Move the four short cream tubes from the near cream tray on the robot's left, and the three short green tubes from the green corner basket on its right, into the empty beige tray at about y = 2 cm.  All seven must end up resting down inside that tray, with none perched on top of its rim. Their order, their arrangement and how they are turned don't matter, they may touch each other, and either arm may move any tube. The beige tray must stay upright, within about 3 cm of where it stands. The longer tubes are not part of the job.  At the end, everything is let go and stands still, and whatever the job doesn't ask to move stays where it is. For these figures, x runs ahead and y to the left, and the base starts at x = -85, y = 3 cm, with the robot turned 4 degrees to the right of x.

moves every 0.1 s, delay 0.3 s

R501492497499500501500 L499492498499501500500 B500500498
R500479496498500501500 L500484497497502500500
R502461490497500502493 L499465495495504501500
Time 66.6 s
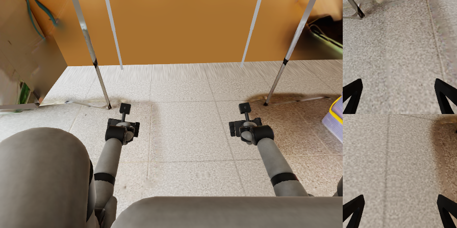C546 R587659385512566574598479503090e577605268 L447660385488567573598520499089e458605268

R503449485495501503494 L499453492493506500500
R504443483495501502492 L497444493493507501495
R503444483494500503495 L497445492492507501495
R502444482494500503492 L495445491492507502495
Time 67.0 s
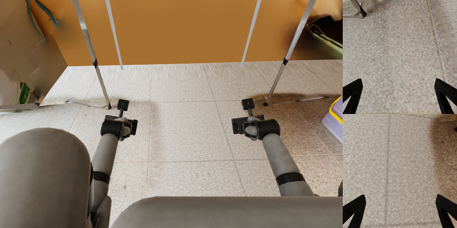C546 R587647381510571570598483503083e580605266 L446648382489572569598521493089e452603267

R504441484495500502495 L494443492493507502500
R501437487497500502493 L494442492493506502500
R502439486497500502495 L494442492493506502500
R503441487500498502492 L495442492493506501500
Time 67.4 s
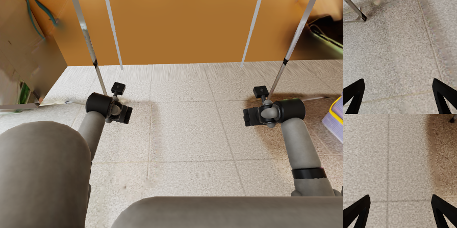C546 R589630372508578562599487503074e584603266 L445629378494579561596521483083e443597270

R507458490497501500495e518462498 L496462495495504501500
R511455492501499499500 L497458495496504501500
R499470495499498501500 L501473495496503500500
R501479496496503498500 L500484497
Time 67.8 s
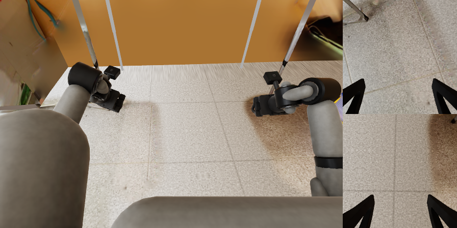C546 R586610364503580559600493505063e588596266 L439610372496584554594521473083e430583272

R501471494499499500495 L501472495495503500494
R499473494499500502495 L500478493495503500494e490457499
R502477497497504498500 L498482498e493463497
R499468494500499501500 L496471496497502501500
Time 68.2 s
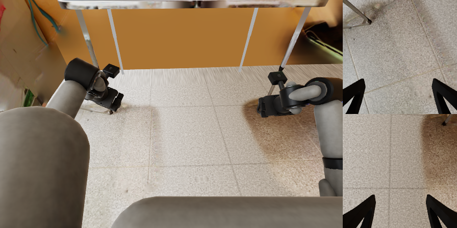C546 R585613365501582557600494506060e589596268 L438612374498586550593520468080e425581276

R498473493499499502500 L499479493495502500500
R503478497496503498500 L498483498
R500469495500499500495 L500471495495503500500
R499471495500500501495 L500478493495503500500e491455501
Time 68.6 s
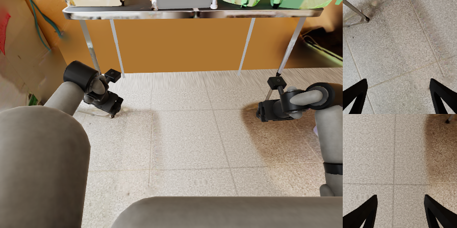C546 R589613361501583556600495505057e591595264 L440612372499588548591520465077e425576274

R499477497497503499500 L497481499
R499470494499499501500 L495470496496502501500
R500473494499500501500 L500478492494503500500
R502478498497503498500 L497481499
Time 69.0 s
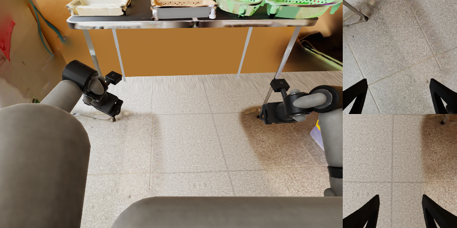C546 R589615354504584555600494502052e590595257 L439613370500589546589520460077e420571272

R499469495500499501500 L497471496496502500500
R499471494499500502500 L500478492495502500500
R501477498497503498500 L497482498
R499469495499499500500 L497470496496502500500e493450502
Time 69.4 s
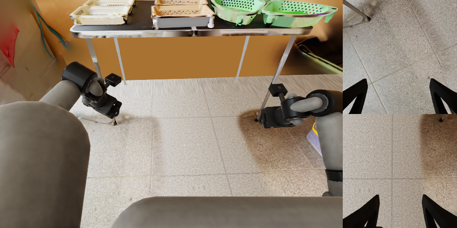C545 R592614359501585553600496504052e594591263 L442612372500591541589519458077e424565276

R499471495499500501500 L500477493496503500500e493451502
R501477498498502498500 L495478501
R499469495500499501500 L494468498497502501500
R499471495499500501500 L499476493495502500500
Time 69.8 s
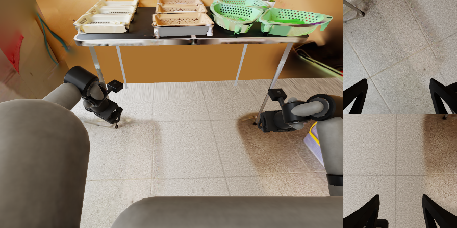C546 R591621351500586551600498505052e593597256 L441621363502593536587515454077e421567270

R501479499498502498500 L497481499
R498470496499499500500 L496470496496502501500
R499469496499501501500 L499476494495502500500e498456504
R504457494502499500500 L496459495495503501500
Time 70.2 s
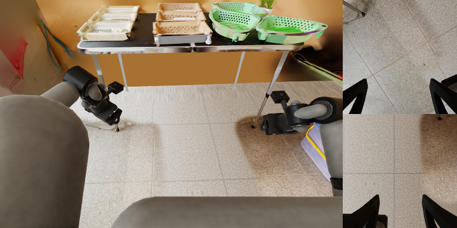C546 R591625349501587549600497503052e591599253 L439624364502594534585516450077e418564272

R499470495500500500500 L494467498497502501500
R500479498497502498500 L497480499
R500470495499499500500 L498472494496503501500
R499470496498502501500 L502479491495503500500
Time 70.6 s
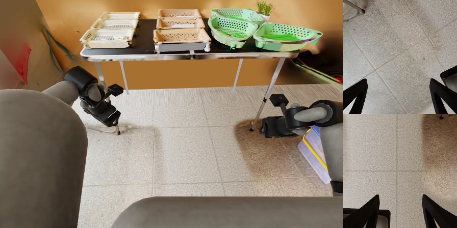C546 R592623349499587549600499504052e593597255 L438622365502596529583514447077e418557276

R504458495502499500500 L497459495496503501500
R498470496500499500500 L497468498497502501500
R500479498497502498500 L497481500e502465504
R499470496500500500500 L498473493495502500500e500456504
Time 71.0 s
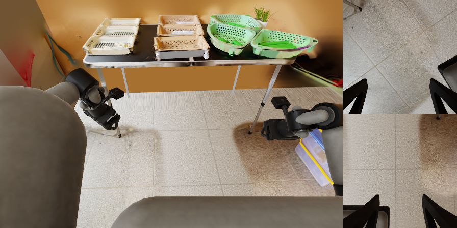C546 R591626352498588547600500504052e593598258 L438626366503597524582512444077e418556280

R499470496498502500500 L502476492495502499500
R502458496502499500500 L498454499497503500500
R499469497499500500500 L497466499498503501500
R501478499497502498500 L497481500
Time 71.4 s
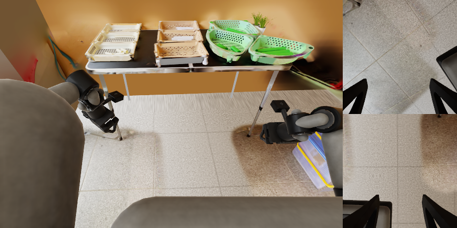C546 R589629346498589546600501503052e590600252 L435630361502598519580510440077e416554278

R499470496499500500500 L497473494496502501500
R500469497498502500500 L501478491495502500500
R503457497502499499500 L498459495495503500500
R498469498500500499500 L497467498497502501500
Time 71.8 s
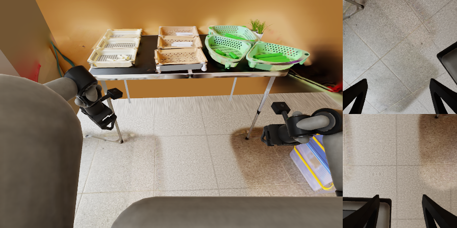C546 R591627341497590544600502503052e593596248 L435626357501599515577509437077e418547276

R500479500498502498500 L499480501
R498470497499500500500 L496473495496502501500
R500469498499501500500 L501477493495503499500
R502458498502499499500 L499458497496504500500
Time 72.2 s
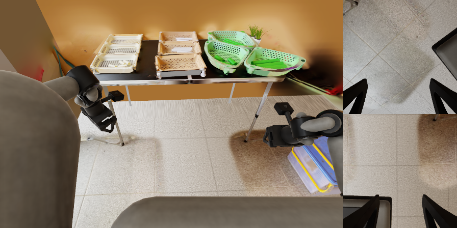C546 R592630342498590544600500504052e595598248 L435627356500599512576508436077e420547276

R498469499498501499500 L497469499498502501500
R502460498501499500500 L498459496496503501500
R498469499498501499500 L499472496496503500500
R501471500498502498500 L499474497497502500500
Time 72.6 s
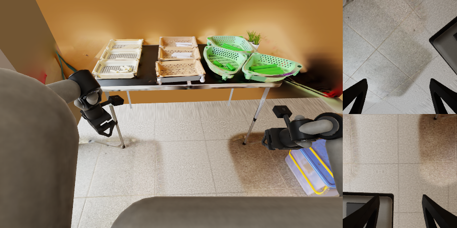C546 R592631339498590544600502502052e592599245 L434630355501600506572503431077e418547279

R497473499 L496475498498501501500
R499478500 L503482497
R499488501 L502491499
R498494501e498498500 L502496500
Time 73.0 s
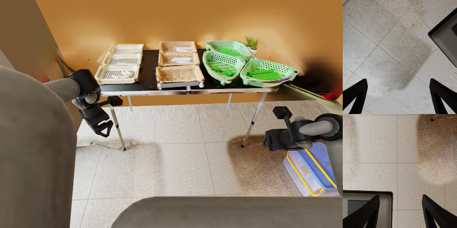C546 R592633338499590543600501501052e591601245 L433631355499600502569502428077e417547281

R499495502e500503500 L502500499
R500497502e500505500 L501501499
R500497502e500505500
R500498502e501505500
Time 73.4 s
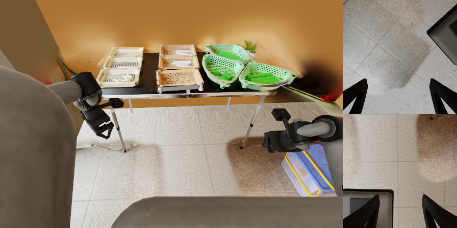C546 R592634339498591542600501502052e593601247 L433633353500600501570501429077e420546280

R500498501e501505499
Re501505499
Re501505499
Re501505499
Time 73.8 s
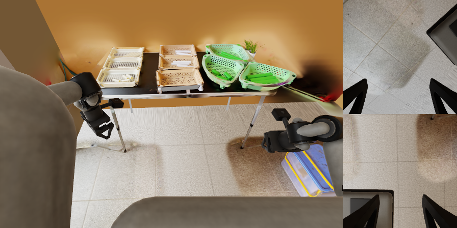C546 R592634339498591542600501502052e592601247 L433633353500600501570501429077e420546280

Re501505499
B505500500
B510500500
B515500501
B519500501
B520500501
B521500501
B521500501
B521499501
B521499501
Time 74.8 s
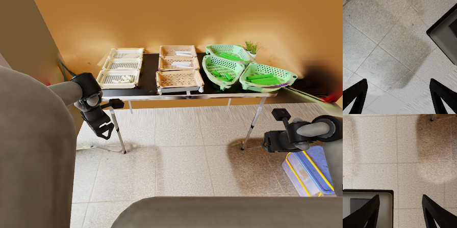C546 R591635340498591542600501502052e591602248 L432634353500600501570501429077e419547280

B521499501
B521499501
B521499501
B521499501
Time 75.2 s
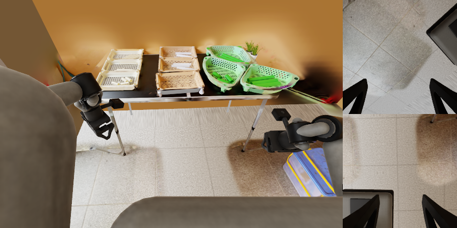C546 R592634340498591542600501502052e592600247 L434633354500600501570501428077e420546281

B521499502
B521499502
B521499501
B520499501
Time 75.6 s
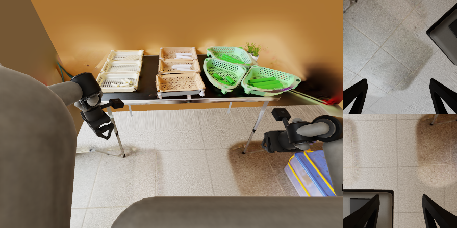C546 R591633339499591542600501501052e590599247 L432632354500600501569501428077e418545281

B520499501
B520499502
B521499502
B521499501
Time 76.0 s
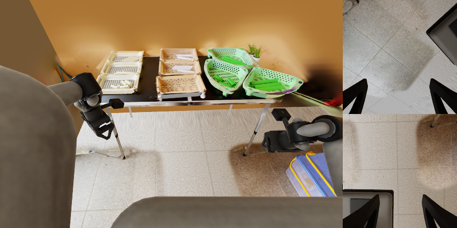C546 R590635340499591542600501501052e590601247 L432633355500600501570501428077e418547281

B521499501
B521499501
B521499502
B521499502
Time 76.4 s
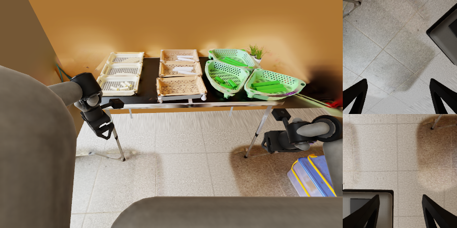C546 R588630341498591542600501502052e588597249 L429629355500600501570501429077e415543282

B521499502
B521499501
B521499501
B521499501
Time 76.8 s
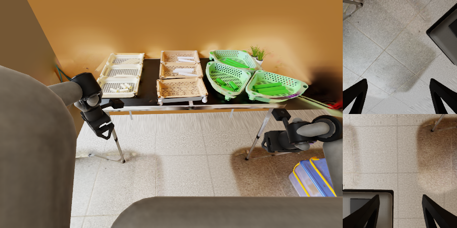C546 R592635340498591542600501502052e593602248 L433634353500600501570501429077e420547280

B520499501
B520499502
B520499502
B521499502
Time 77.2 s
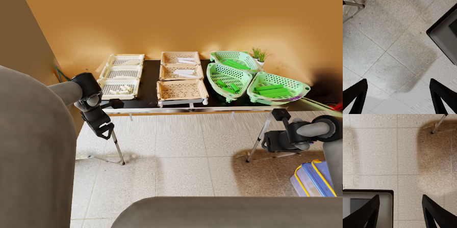C546 R587633339498591542600501503052e588599246 L428632351500600501571501429077e415545278

B521499501
B521499501
B521499501
B521500502
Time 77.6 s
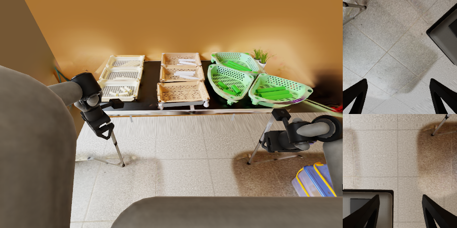C546 R591633339499591542600501501052e590599247 L433632355500600501569501428077e418545281

B521500502
B521500501
B521500501
B521500501
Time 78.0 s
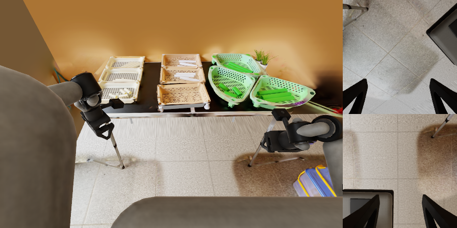C546 R593632340498591542600501502052e593599247 L434631353500600501570501429077e420544280

B521500501
B521500501
B521500502
B521500502
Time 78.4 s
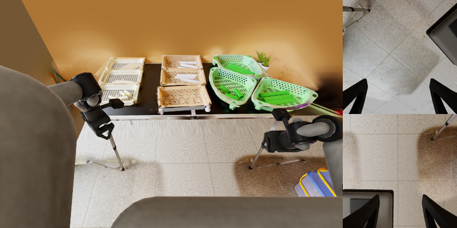C546 R591636340498591542600501502052e591602248 L432635354500600501570501429077e419548281

B520500502
B520500501
B520500501
B521500501
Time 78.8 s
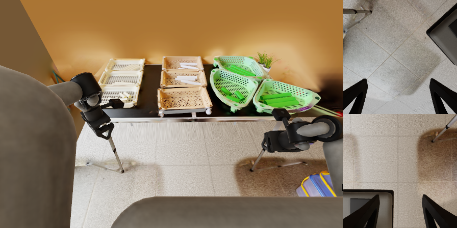C545 R592633341499591542600501501052e591599248 L433631355500600501570501428077e419545282

B521500502
B521500502
B521501501
B521501501
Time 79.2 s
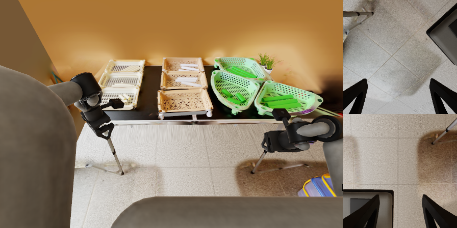C545 R592634341499591542600501501052e592601249 L434633357500600501569501428077e419546283

B521501501
B521501501
B521501502
B521501502
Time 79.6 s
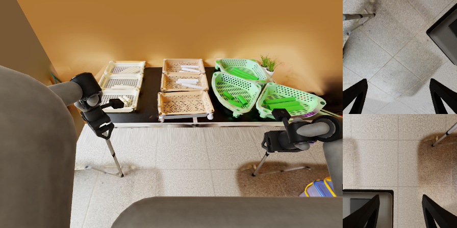C546 R591634340499591542600501501052e591601247 L432633354500600501570501428077e418546281

B521501502
B521501501
B521501501
B521500501
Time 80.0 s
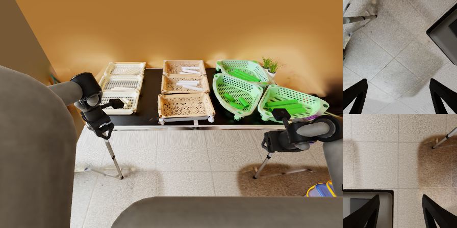C546 R589634339498591542600501502052e589601247 L430633353500600501570501428077e416547280

B521500502
B521500502
B520501501
B520501501
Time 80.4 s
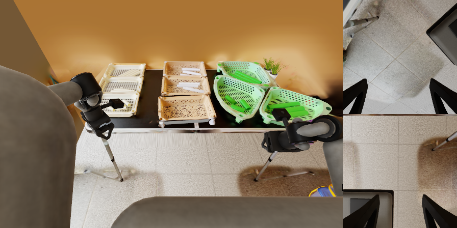C546 R591634341498591542600501502052e592600249 L432632355500600501570501429077e419546281

B520501501
B521501501
B521501502
B521501502
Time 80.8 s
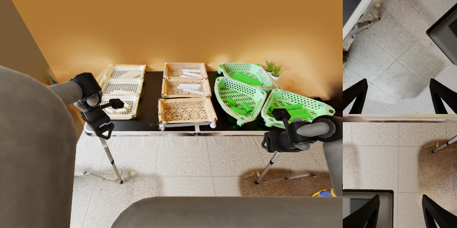C546 R591635340499591542600501501052e591601248 L432634355500600501570501428077e418547282

B521501502
B521501501
B521501501
B521501501
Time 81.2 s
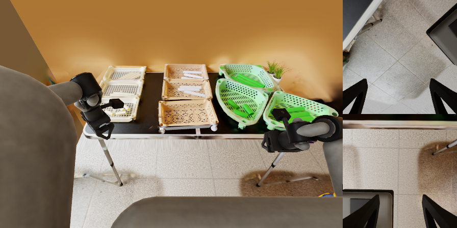C546 R592633340498591542600501502052e593600248 L434632354500600501570501429077e420546280

B521501501
B521500502
B521500502
B521500502
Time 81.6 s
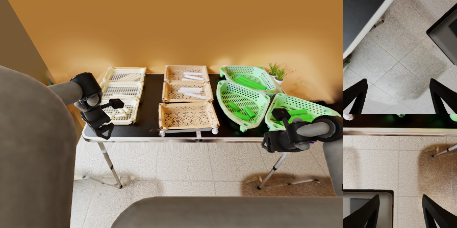C546 R591633338498591542600501503052e592600246 L432632350500600501571501429077e419546277

B521501501
B521501501
B521501501
B521501501
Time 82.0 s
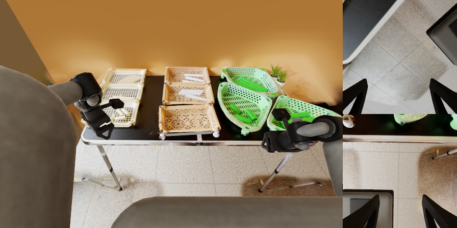C545 R592632346498591542600501502052e592599254 L433631360500600501570501429077e419545286

B521501502
B521501502
B521501502
B520501501
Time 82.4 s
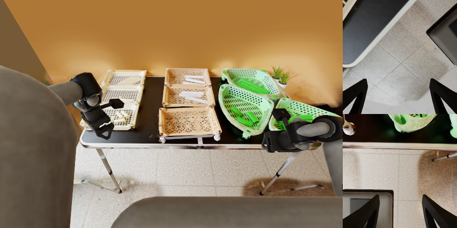C546 R593634340499591542600501502052e593601247 L434633354500600501570501428077e420547281

B520501501
B520501501
B521501502
B521500502
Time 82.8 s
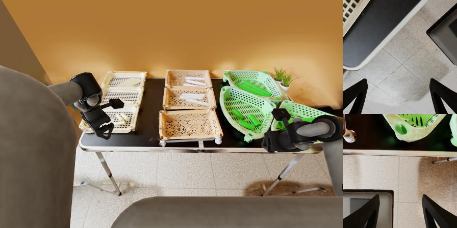C545 R596629339499591542600501500052e594596246 L437628355500600501569501427077e422542282

B521500501
B521500501
B521501501
B521501502
